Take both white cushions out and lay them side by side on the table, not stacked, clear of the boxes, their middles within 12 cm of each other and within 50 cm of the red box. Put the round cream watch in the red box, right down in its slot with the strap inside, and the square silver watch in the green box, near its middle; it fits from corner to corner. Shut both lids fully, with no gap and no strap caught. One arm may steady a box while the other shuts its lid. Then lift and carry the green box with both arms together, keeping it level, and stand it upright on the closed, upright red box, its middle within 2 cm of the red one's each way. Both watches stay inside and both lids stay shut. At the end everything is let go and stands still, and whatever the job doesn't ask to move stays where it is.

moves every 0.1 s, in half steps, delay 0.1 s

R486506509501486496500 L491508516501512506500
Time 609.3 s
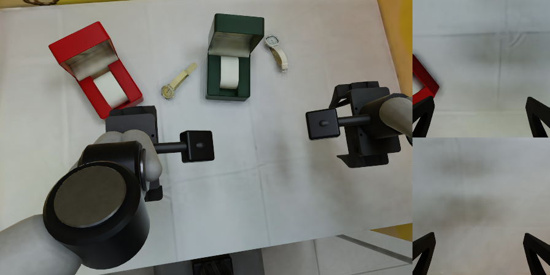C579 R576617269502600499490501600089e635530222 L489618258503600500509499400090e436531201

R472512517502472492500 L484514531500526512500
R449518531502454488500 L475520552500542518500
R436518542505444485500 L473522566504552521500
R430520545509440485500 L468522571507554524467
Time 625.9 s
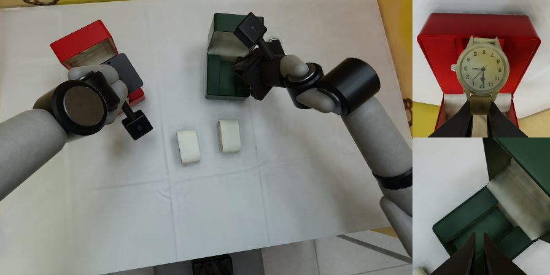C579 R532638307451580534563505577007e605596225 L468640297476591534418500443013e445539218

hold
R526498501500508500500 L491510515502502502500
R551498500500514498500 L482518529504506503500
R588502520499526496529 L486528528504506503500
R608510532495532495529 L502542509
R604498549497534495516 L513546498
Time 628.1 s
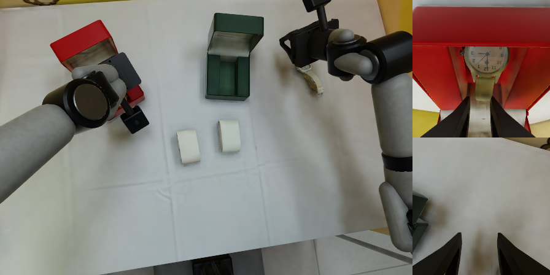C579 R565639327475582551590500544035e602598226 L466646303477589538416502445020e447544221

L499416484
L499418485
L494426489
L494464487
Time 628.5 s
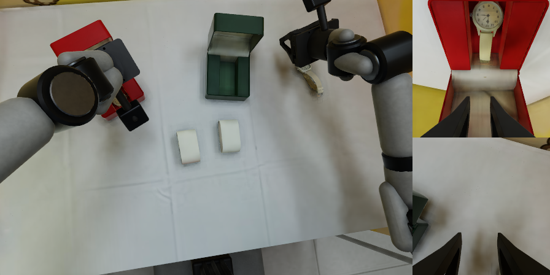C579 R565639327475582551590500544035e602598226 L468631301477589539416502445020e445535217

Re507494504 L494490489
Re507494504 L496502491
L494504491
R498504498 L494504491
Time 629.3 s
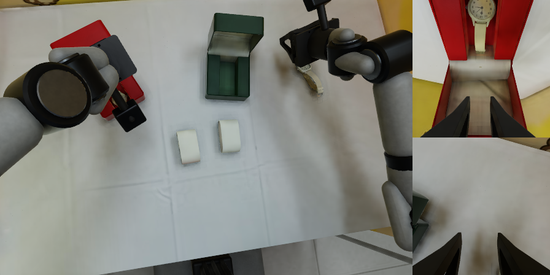C579 R564639327475582551590500544035e603598227 L467628300476589538417501445020e444532215

hold
hold
R520498484496498499500 L506474499496490497493
R539494467494496499500 L513450498495478497493
R566482446493492496500 L491426523495460493495
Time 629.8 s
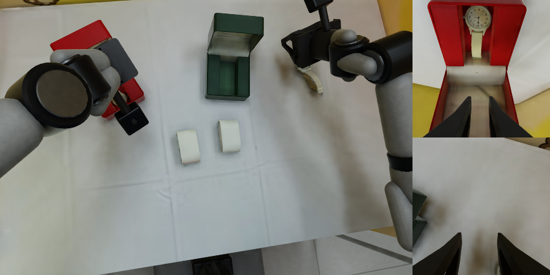C579 R565639326475583550590500544035e604597226 L467628298475591534418500442017e444532215

R587478432491492494500 L465414542496444491500
R589482432491492494500 L438438555494436489500
R576490436493492496500 L439466561493438486500
R543520458493494496500 L449500569493440484500
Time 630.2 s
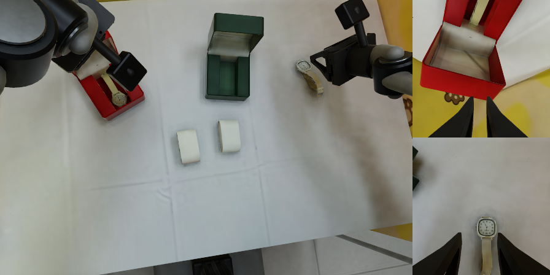C579 R579634315474585546587500550035e618594218 L461613304471594520444500417012e445528216

R518544479495496497500e524488484 L464528570493440482500
R498532491e511492496 L494556562496442481500
R505512495 L516570554498446481500
L538554512497466485500
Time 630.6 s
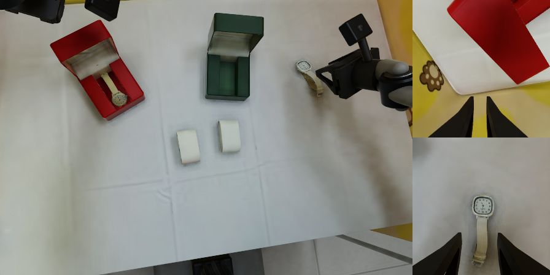C579 R585639309474587541585500552035e624591214 L449617319478597504491502400012e452538229

L548528475498484489500
L545508448500496492500
L531498439502496492500
L529504434502498490500
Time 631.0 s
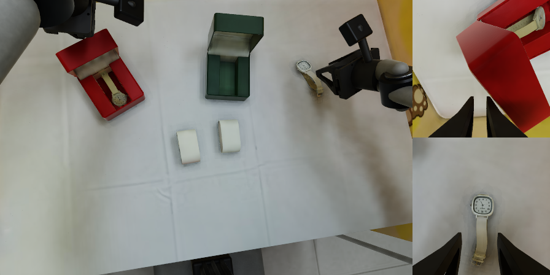C579 R585639309475587541585500552035e624591214 L460623313486599499502499400012e452541229

L531506437504498491500
L530520441504498489500
L532534443502498488500
Re510490502 L524548450500496490500
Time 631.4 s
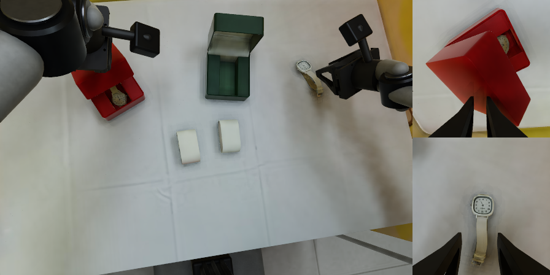C579 R585639309475587541585500552035e624591214 L468625300495600501501501400012e446539221

Re510488502 L524560452500498492500
L514552470
L507542483
L503532496
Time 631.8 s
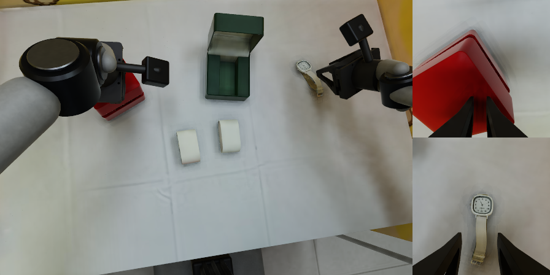C579 R586639309475587541585500552035e625590214 L472635292500600500502500400012e444542218

L504530499
L506522501
L504516503
L504498503
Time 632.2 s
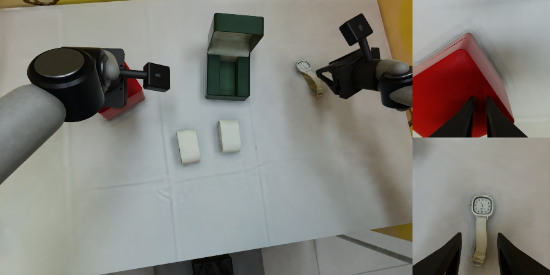C579 R585639309475587542585500552035e625590214 L472638291500600500502500400012e444544218

L504478503
L502480502
L497488505
L493496505
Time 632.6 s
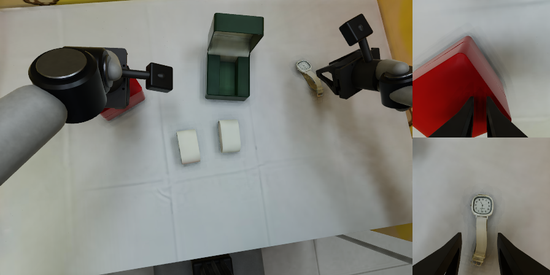C579 R585639309475587542585500552035e625589214 L474636290500600500502500400012e444543218

L495498503
L495498503
L495498503
L497498504
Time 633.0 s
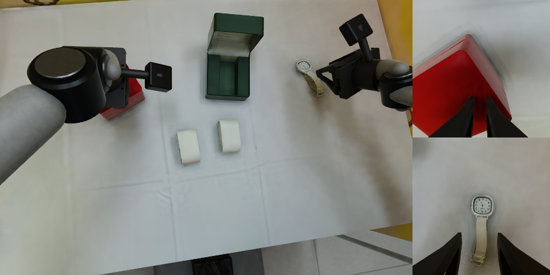C579 R585639309475587542585500552035e625590214 L473636291500600500502500400012e444543218

L497498504
hold
R499526504507498505500
R500550508515496509500
R505566495507496505500
R501566486499498504500
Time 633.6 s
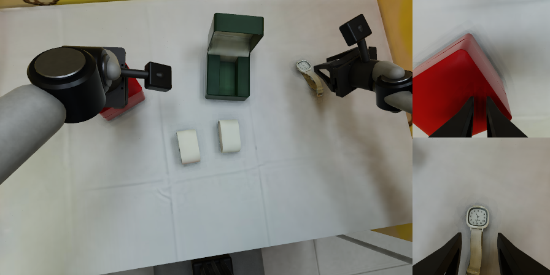C579 R585641313471583548585499553035e626590212 L473636291500600500502500400012e444543218

R499544496
R500536500
R494522499
R494508499
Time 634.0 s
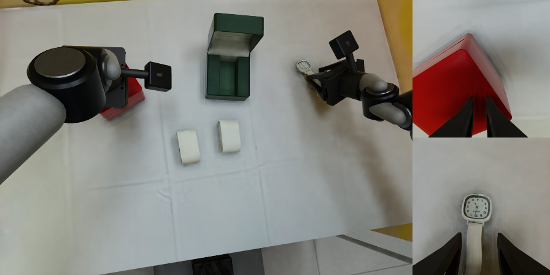C579 R586652311470583548585499553035e625592210 L473636291500600500502500400012e444543218

R496500501500498500474
R496502499500498500474
R496502499500498500486
hold
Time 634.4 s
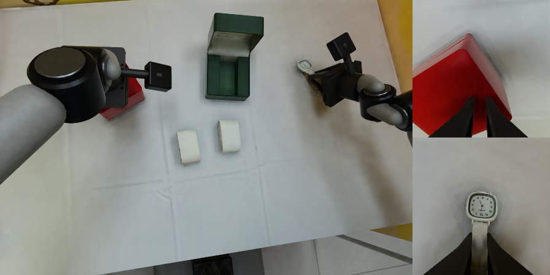C579 R586653310470583547584500554013e624592210 L473636291500600500502500400012e444543218

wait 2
R498500500500500500505
hold
R498480500
R500458500
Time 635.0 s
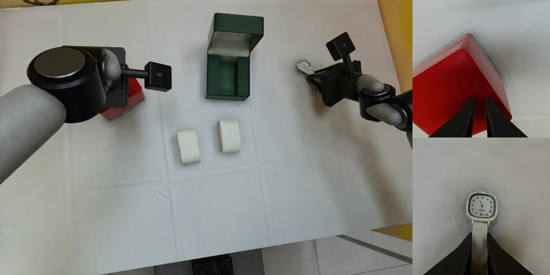C579 R585653310470583547584500554013e624592210 L473636291500600500502500400012e444543218

R465448493502494502500
R441452490502488502500
R411462478502484502500
R396468469502484502500
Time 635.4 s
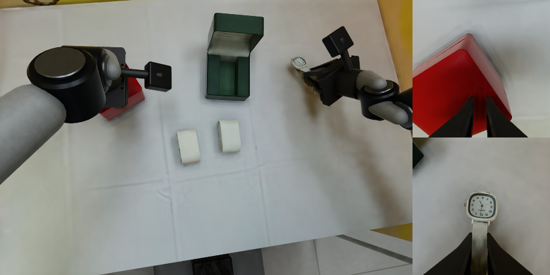C579 R576645308465582545580501559013e624592211 L473636291500600500502500400012e444543218

R394462471501484504500
R398456478502484502500
R401448495504486501500
R396448502504484503500
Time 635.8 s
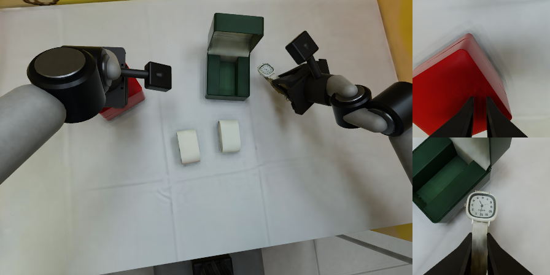C579 R554640301458582539572505569013e619594215 L473636291500600500502500400012e444543218

R396458518504484503500
R402472531502486502500
R440502533502492500500
R470524529502494500500
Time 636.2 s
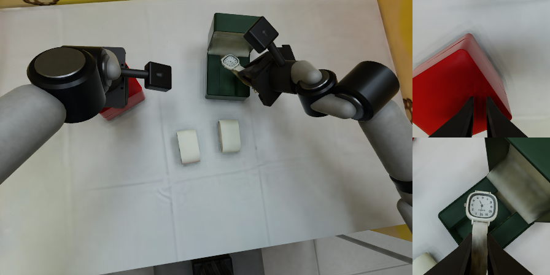C579 R534634304452580535564505576013e610594225 L473636291500600500502500400012e444543218

R496524518
R501510504
R497494504
R499494504
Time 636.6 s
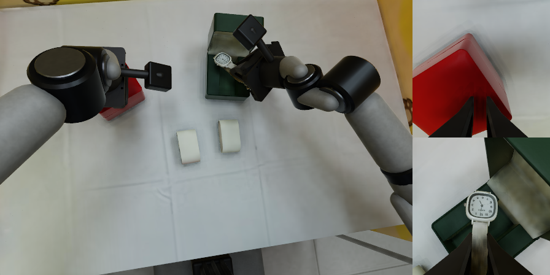C579 R533638306452581534563505577013e608593228 L473636291500600500502500400012e444543218

R499494504
R499494504
R500494502
R500496502
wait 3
R497514505495500495500
R494528509492498490500
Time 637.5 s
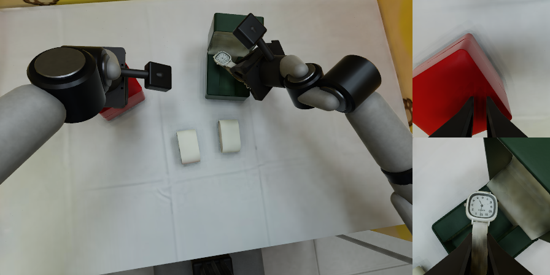C579 R532638306452581534563505577013e608593228 L473636291500600500502500400012e444543218

R496532507494498491500
R500528498
R503518496
R501512496
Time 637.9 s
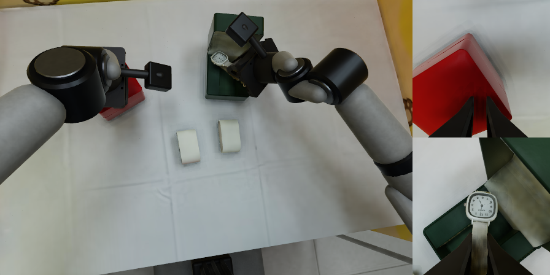C579 R531642308455583531563505578013e605591231 L473636291500600500502500400012e444543218

R501510496
R501510496
R501510494498500500515
R501512494498500500515
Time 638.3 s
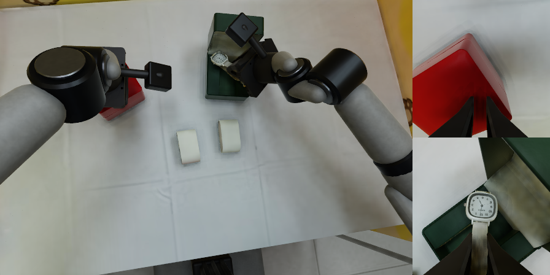C579 R531642308455584531563505578015e605591231 L473636291500600500502500400012e444543218

R503508496498500500511
R503508496
R505496497
R507486497
